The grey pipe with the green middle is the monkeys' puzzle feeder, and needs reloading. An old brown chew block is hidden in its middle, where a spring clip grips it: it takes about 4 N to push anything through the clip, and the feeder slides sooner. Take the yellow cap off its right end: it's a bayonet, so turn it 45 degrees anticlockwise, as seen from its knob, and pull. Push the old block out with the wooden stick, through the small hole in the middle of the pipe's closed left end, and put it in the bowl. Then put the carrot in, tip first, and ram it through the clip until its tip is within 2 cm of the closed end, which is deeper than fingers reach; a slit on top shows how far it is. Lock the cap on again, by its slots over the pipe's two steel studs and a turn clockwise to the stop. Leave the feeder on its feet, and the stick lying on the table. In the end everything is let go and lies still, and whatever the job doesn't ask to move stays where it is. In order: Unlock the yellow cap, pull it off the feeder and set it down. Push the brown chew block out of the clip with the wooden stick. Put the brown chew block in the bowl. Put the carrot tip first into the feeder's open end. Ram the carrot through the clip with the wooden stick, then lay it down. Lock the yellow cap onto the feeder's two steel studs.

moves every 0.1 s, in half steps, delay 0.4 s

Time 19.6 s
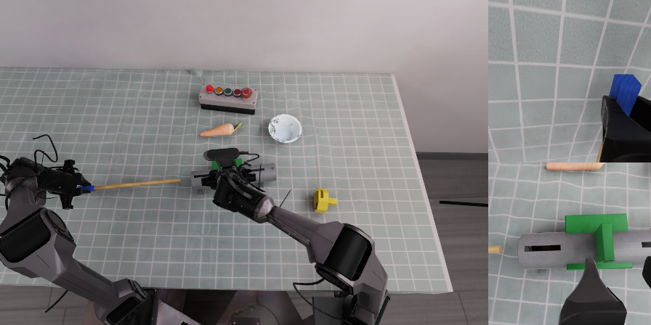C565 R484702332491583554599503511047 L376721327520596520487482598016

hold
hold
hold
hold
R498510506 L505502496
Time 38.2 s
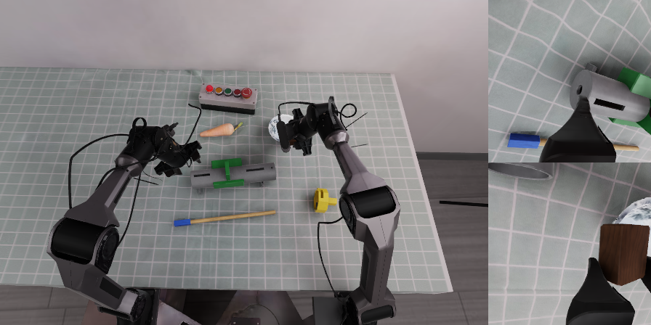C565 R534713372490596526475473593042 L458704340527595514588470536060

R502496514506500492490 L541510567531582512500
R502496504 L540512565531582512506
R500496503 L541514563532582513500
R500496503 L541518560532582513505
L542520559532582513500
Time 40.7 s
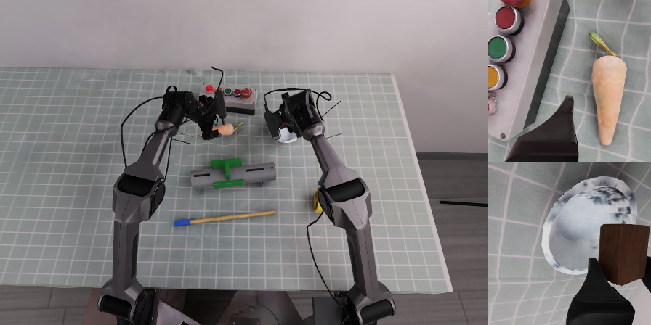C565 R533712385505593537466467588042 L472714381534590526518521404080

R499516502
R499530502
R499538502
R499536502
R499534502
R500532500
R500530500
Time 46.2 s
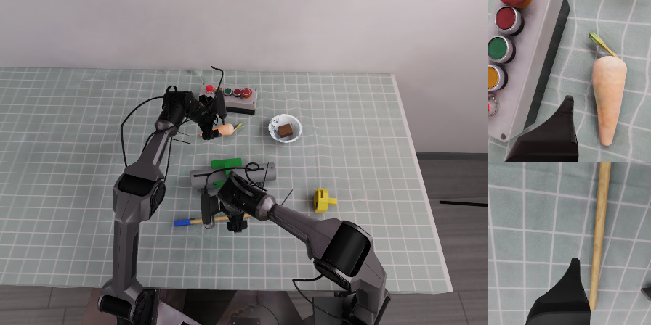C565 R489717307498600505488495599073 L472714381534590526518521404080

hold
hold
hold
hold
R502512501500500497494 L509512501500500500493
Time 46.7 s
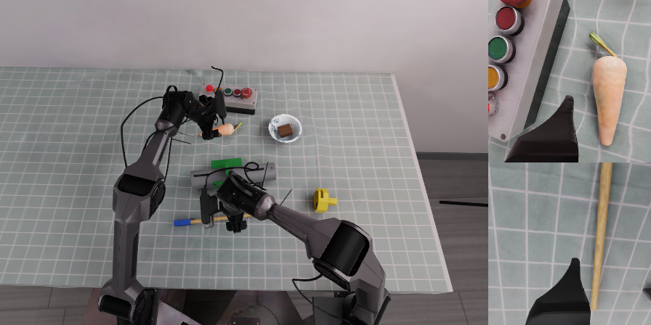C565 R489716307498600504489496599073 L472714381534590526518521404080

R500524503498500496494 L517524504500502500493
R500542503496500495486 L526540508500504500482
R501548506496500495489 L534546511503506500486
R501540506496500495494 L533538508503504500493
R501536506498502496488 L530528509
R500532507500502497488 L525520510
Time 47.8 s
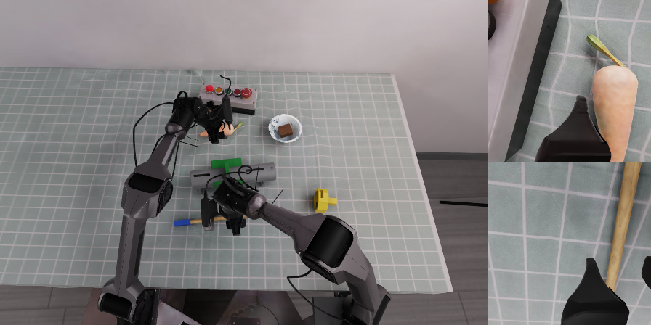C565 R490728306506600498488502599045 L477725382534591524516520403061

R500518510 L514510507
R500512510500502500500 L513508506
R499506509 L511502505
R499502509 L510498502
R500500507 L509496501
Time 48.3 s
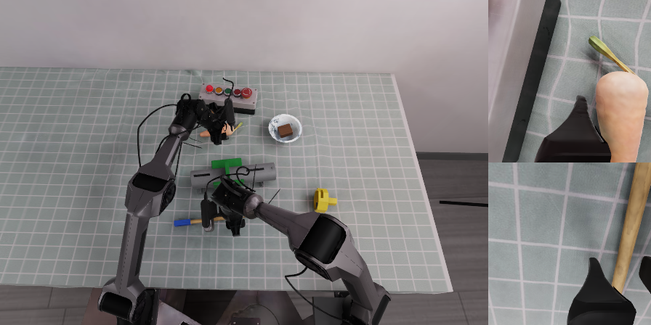C565 R490732306508600497489504599041 L478728383534591524515520403061

R500500507 L509498501
R501500506502500501460 L509498501503500500460
R499500504502500501460 L507498500501500498460
R499500502502500501474 L503500500500500500460
R500500500500500500489 L500500500500500500462
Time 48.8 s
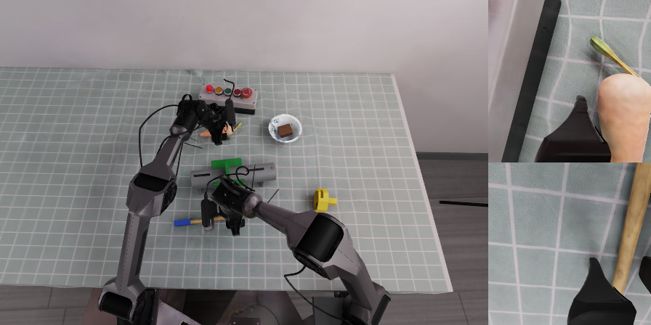C565 R490732306508600497489504599041 L479729384534591525515521403061

R500500500500500500489 L500500500500500500463
R500500500500500500489 L500500500500500500463
hold
hold
hold
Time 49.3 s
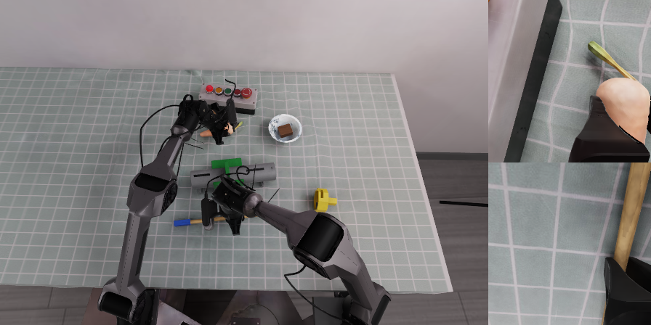C565 R490732307507600497489504599011 L480729384534590525515521404038

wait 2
R505474496509500501490 L502474494503500500490
R512446494516500501490 L504448488504500498490
R527416489525500503490 L518414478508502496490
R538398487531500504490 L530388475511502495490
R572420487523498502490 L556388466512502494490
R602448490514498500490 L574400457511502495490
R625476495507498497490 L588418447508504496490
R636486500 L593428443507504497490
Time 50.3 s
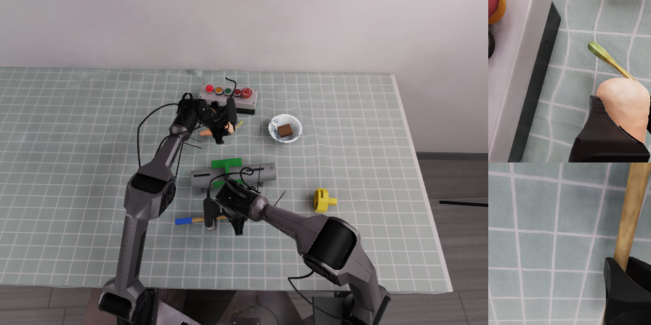C565 R494722306506600507490493599011 L482720381536589528515524404038

R638486501 L594434441508504496490
R638486501 L592434442509502497490
R638486498 L594440446509502497490
R636488497 L596448450511502495490
R635488494 L601464453512502496490
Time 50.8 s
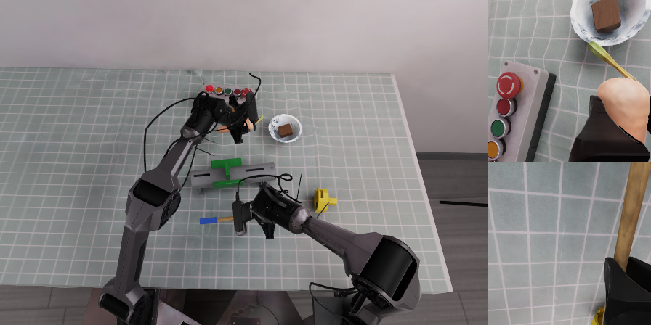C565 R518715305506599513491488599011 L501703372540586532514529405038

R635488494501496498490 L604486453511502498490
R634488493 L608508453510500500490
R634488493 L612520454512500501490
R634488493 L605526454510500500490
R632488492 L598530454511500498490
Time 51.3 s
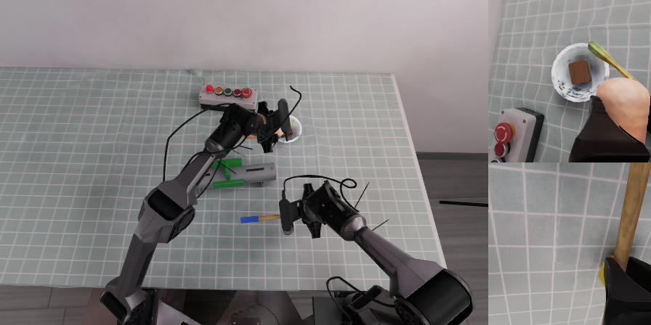C565 R547712305506599513491487599011 L523694360544582536512535407038

R606490491498494499490 L571542461506500499490
R579492492498494499490 L553550473
R542494493 L526562491500498497490
R516496494 L506576502497498498490
R502498497 L497568508497498498490
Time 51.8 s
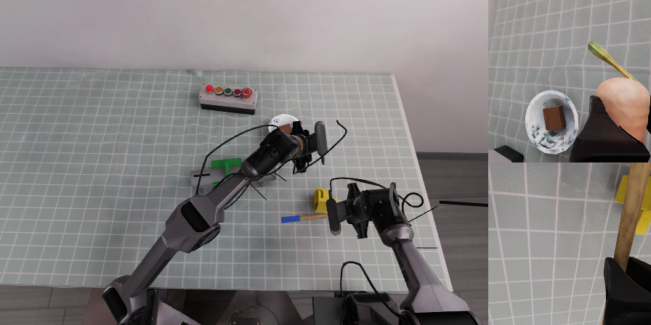C565 R575710304506599513490487599011 L545701349545580539510539409038

L495544511498498496490
R498498499 L495508514499498494490
R497498498 L495492514502498494490
R498498499 L496486512
L496486512
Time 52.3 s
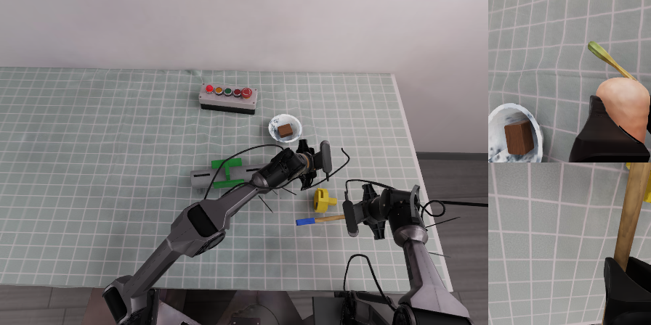C565 R580710304506599514489487599011 L548718345544582537509537407038

L496484512
L495484511
L496484509
L497488508
L500494503
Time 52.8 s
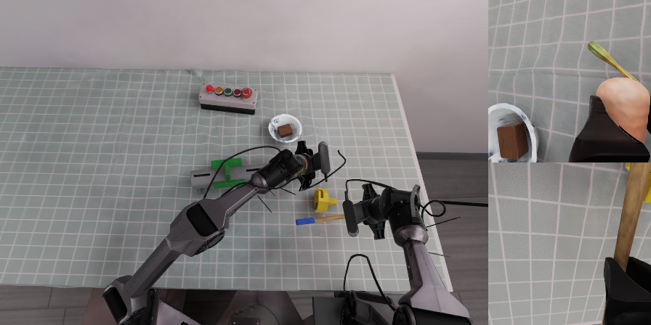C565 R580710304505599514488487599011 L548719346545582537510536407038

L500500500
hold
hold
L490504498498498503490
L480508498
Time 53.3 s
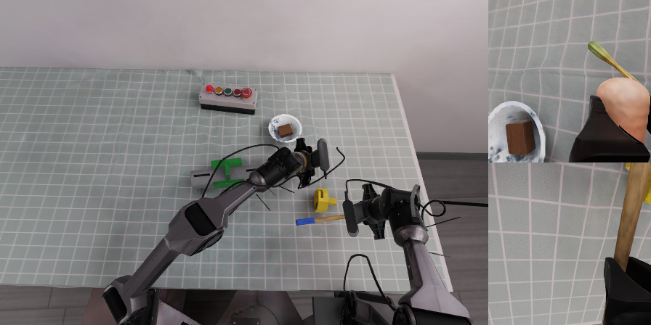C565 R580709304505599513488487599011 L547716347546580538512537408038

L463514497499496509490
L452518496499496512490
L446522497499494516490
L445522498499492519490
L447522499500490522490
L450522499498490520490
L458520498496490519490
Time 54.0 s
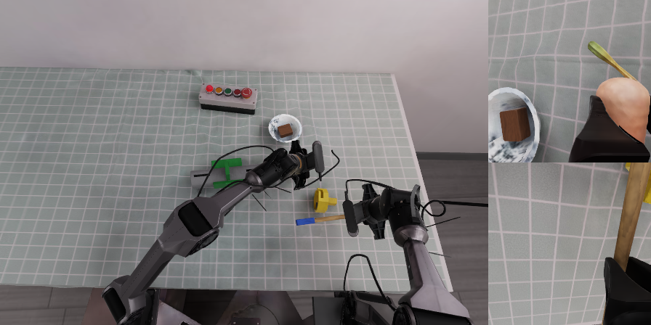C565 R580709304505599513488487599011 L541719345541584536511535407038

L463518497499492516490
L466516496498494513490
L469512496499496512490
L472510498499496512490
L476508500500496510490
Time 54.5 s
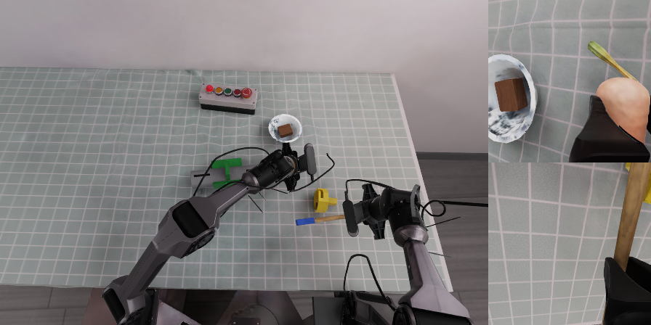C565 R580709304505599513488487599011 L533722345530588537512536407038

L474510499499496509490
L472510498499496509490
L477510498499496509490
L483506500500496507490
L487506501500496507490
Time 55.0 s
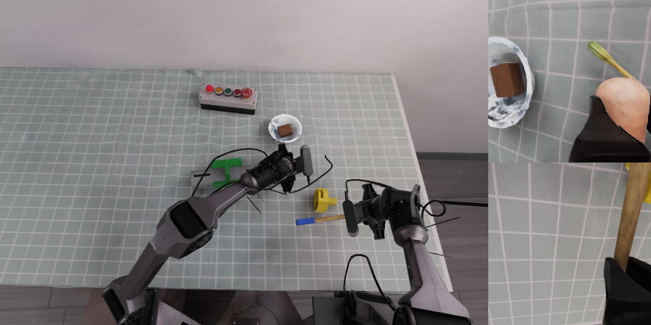C565 R580709304505599513488487599011 L529723344526589538511536407038

L487504501501498506490
L490504500
L492504501
L493504500
L496504499
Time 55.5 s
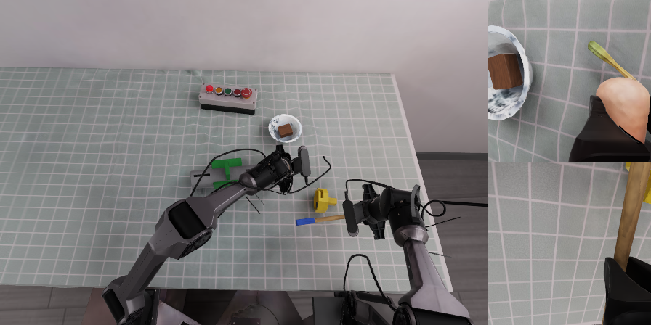C565 R580709304505599513488487599011 L527723344523590537512536407038

L497502498
hold
hold
hold
L501500498500500500523
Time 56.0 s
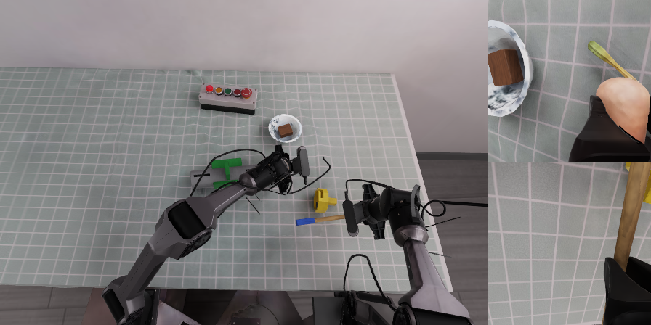C565 R580709304505599513488487599011 L526724344522590538512536408038

L501500498500500500523
L501500498498500499519
hold
hold
hold
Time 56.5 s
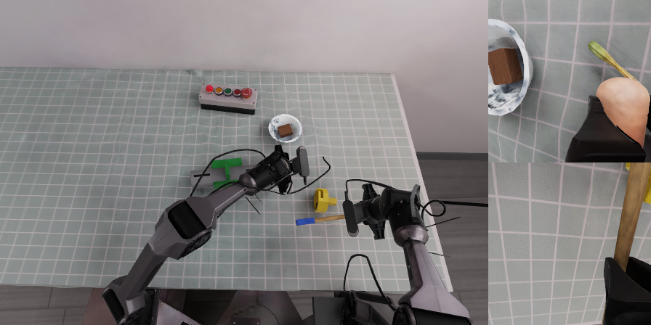C565 R580709304505599513488487599011 L526724344521590538512536408057

hold
hold
hold
L504476491
L506452480
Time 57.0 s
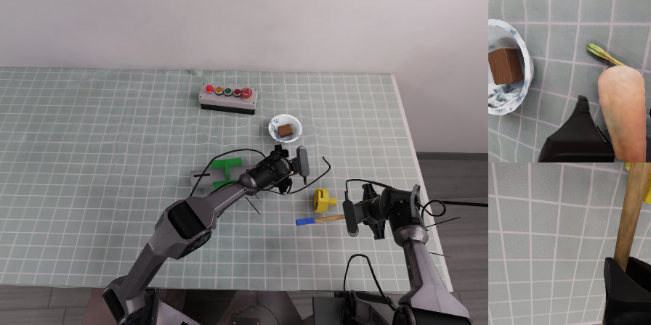C565 R580709304505599513488487599011 L526723344521590538512536408059

L506422467
L508400457
L480418455501502496507
L449446457501500496507
R506500526 L416472456501500496511
R512500552 L399484459500498493509
R522502591 L390482462501498491512
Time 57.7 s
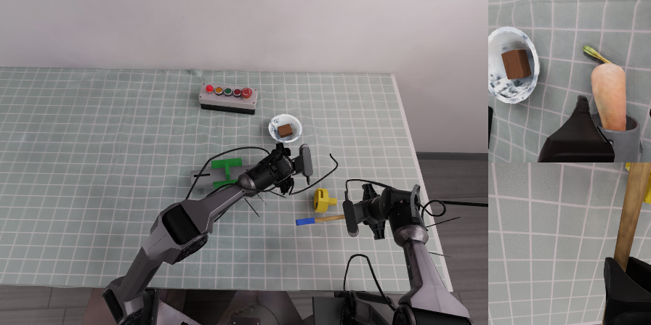C565 R580709304505599513488487599011 L525710339521590538511536407062

R529508613500500500490 L386478464502498490508
R531508627 L387480470504500491511
R533508628 L386484474503502492508
R529514623 L388498486503502492507
R528518614 L390512494502502494500
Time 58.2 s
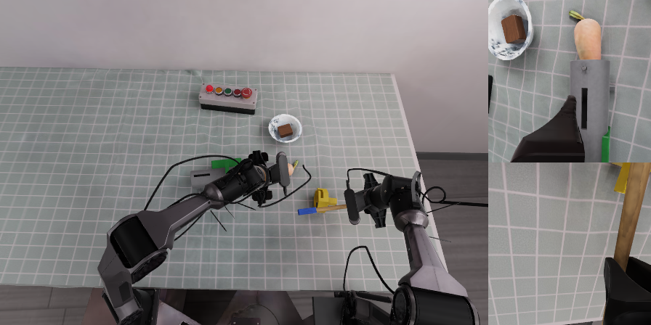C565 R583709316506599514488487598011 L504704328523590537513535407080

R516538592 L388528510
R507556573 L387536522
R498574552 L390540528504500498500
R489584544 L395540532
R487570537 L418532526
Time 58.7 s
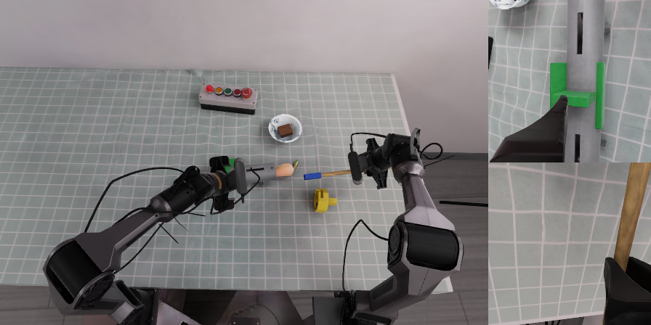C565 R589711342506599516488485598011 L479704324527589537513535407089

R486556531 L439524521
R491532520 L468512514
R493516514 L487504508
R494508508 L497502505
R493506507 L498502503
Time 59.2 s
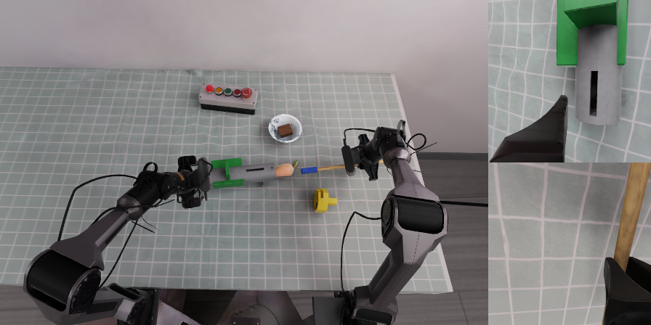C565 R589725350505599512488489599011 L459711328528589537513535407089

R494508505 L498502503
R494508505 L498502503
R495506504
R496504502
hold
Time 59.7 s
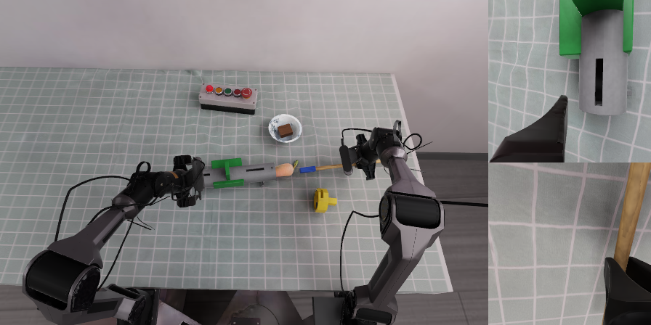C565 R589726351505599513488488599011 L458712329528588537512535407089

hold
hold
hold
L504512505
L508522510
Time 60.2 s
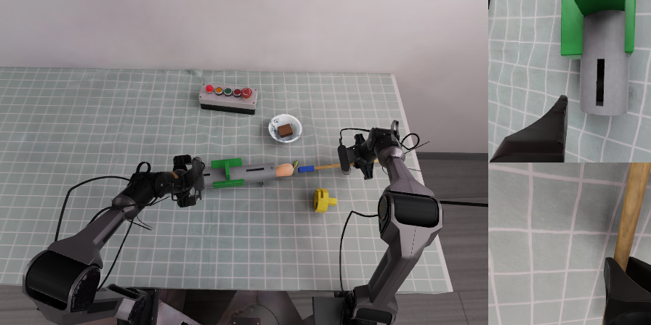C565 R588727351505599513488487599011 L458712329529588538513536408089

L513538516
L516546519
L514538515
L514534512499504502500
L515530510
L516528509
L516522509
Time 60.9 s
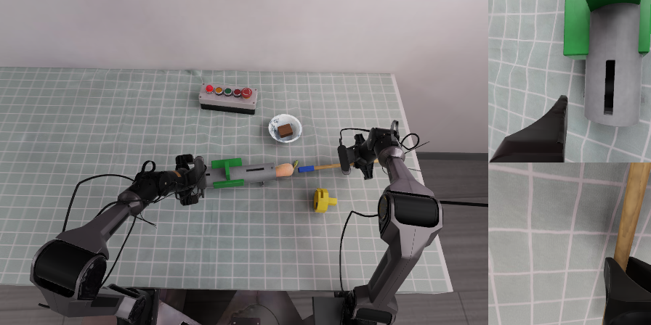C565 R588727351505599513488487599011 L459717333528588539515536408089

L516518509
L516516509
L515516510
L515514510
L513510509
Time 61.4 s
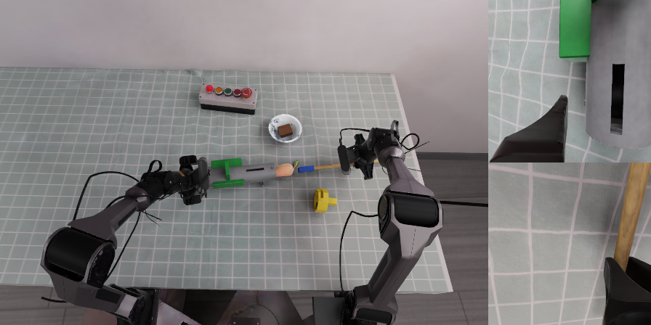C565 R588727351505599513488487599011 L460723334528588538513536407089

L513504506
L511500505
L510500502
L510500502
L510500502500502500460
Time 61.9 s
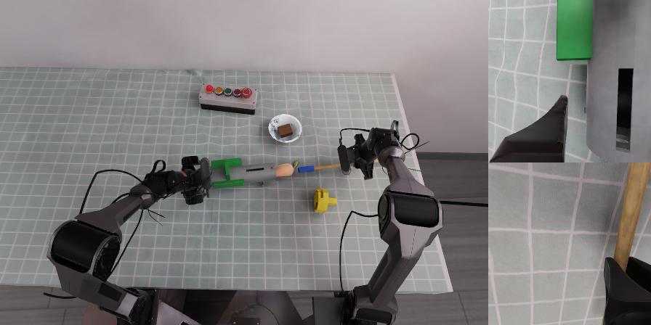C565 R588727351505599513488487599011 L461725335528588538513535407089

L508500503500502500460
L503500502500502500469
L502504497497502500487
L501502496497502500487
L501502496497500500486
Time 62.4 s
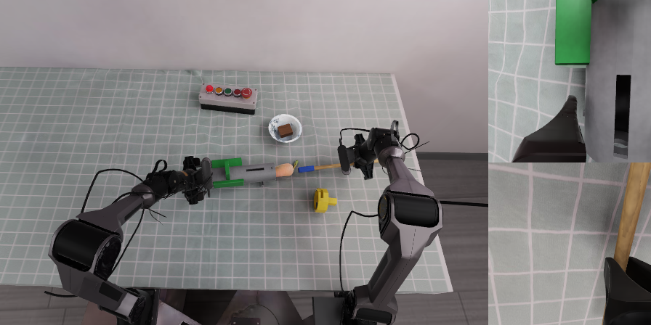C565 R588727351505599513488487599011 L462725336528588539513536408058

L501502496
L501502496
L500502497
hold
R489500495
R476500488498502499490
R459500479497504500490
R449496472499506502490
R443490473502506501490
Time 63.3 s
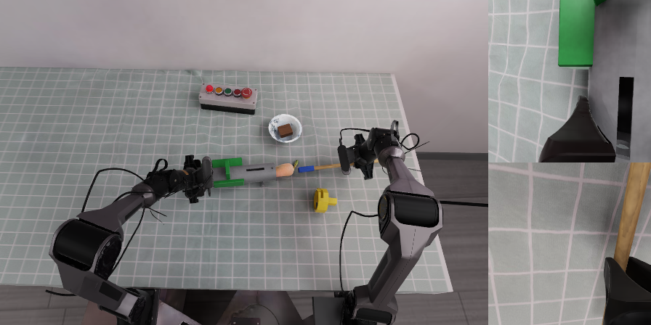C565 R588727351505599513488487599011 L462725336528588538513536408058

R443488477503506500490
R444488483
R443488487
R444488490 L503502500
R444488493 L506502499
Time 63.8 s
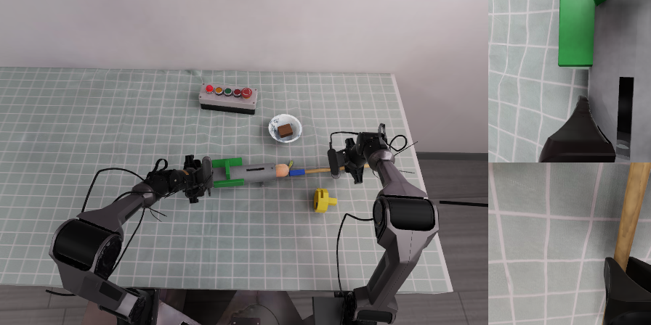C565 R578727347506599511491489599011 L462725336528588538513536408058

R447490492 L508500499
R446490490 L510502500
R446490490500502503490 L513502499
R444490490 L513502499
R432494489 L513502499
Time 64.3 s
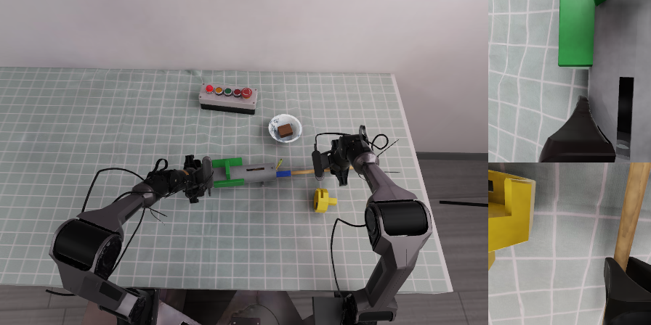C565 R567726346506599512491488599011 L462725336528588538513536408058

R415494489501500506490 L513502499
R400494489501498508490 L514502498
R388494490502496511490 L517502497
R373496490501496513490 L519500497
R360496488501494516490 L522502496
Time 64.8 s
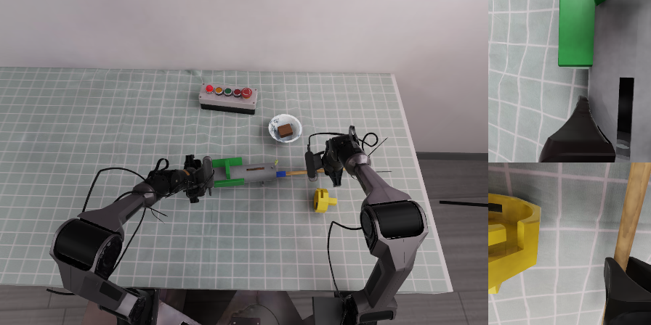C565 R565726344512599511493489599011 L462725336527588538513536408058

R349500485502492518490 L526502494
R358504487502492521490 L532502493501506496490
R348506487501490523490 L536502491501506496490
R353508490502488526490 L540500491501506496490
R356508490503488527490 L541500490501506496490
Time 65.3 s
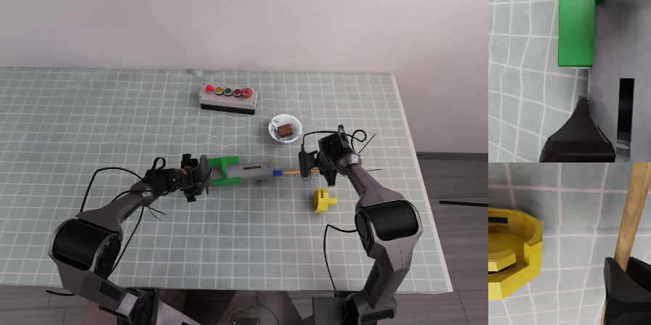C565 R561723344518598511495490599011 L459725337525589538514536408058

R341508487502488528490 L544500489501506496490
R341510487504488529490 L544502489501506496490
R344510486504486529490 L544502489502506494490
R345510488504486529490 L547500489502508494490
R345510488504486532490 L547500489502508494490
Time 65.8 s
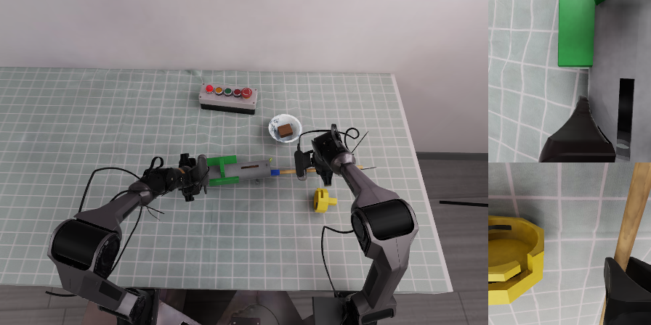C565 R560723344521597510496491600011 L458725337525589538514536408058

R348510487504486532490 L547502489502508494490
R348510487504486532490 L548500490502508494490
R348510487504486532490 L548500490502506494490
R348510487504486532490 L547500489501506496490
R348510487504486532490 L548500490501508496490
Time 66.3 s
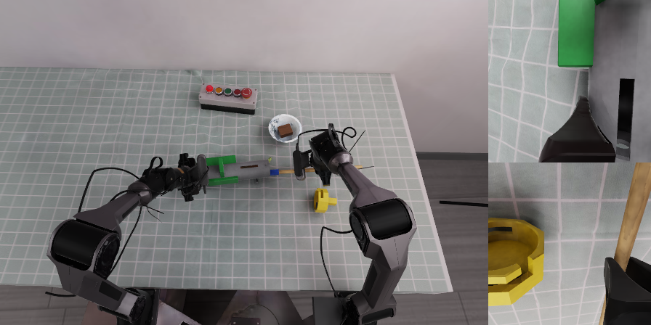C565 R560723344522597510497491600011 L457725338525589539514536408058

R348510487504486532490 L550500488500508493490
R350510488504486532490 L550500488502508494490
R350510488504486532490 L550500488502508494490
R350510488504486532490 L550500488502508494490
R500500500500500500490 L500500500500500500490
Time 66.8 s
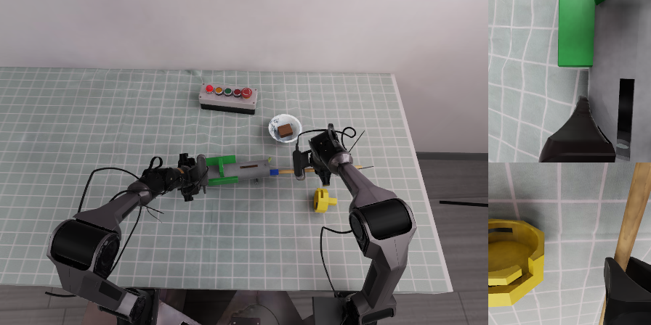C565 R559723344522597510497491600011 L457725338525589539514536408058

hold
R488502499 L504500498
R487502498 L506498499
R497502500 L506500499
R509502501 L506500499
R525500503 L506498499
R540500501 L504500498
R554502503 L511500495
R555500502 L513500495500502497490
R540498501 L513500495
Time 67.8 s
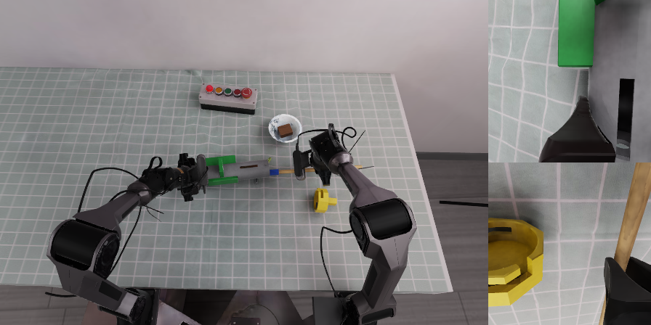C565 R560723344521597510497491599011 L457725338525589539514536408058

R529502503499496504490 L511500495501502498490
R524506504500496507490 L511500495501502498490
R521508505500496507490 L509500494
R519510504500496507490 L506502495501502498490
R516510501 L505502496
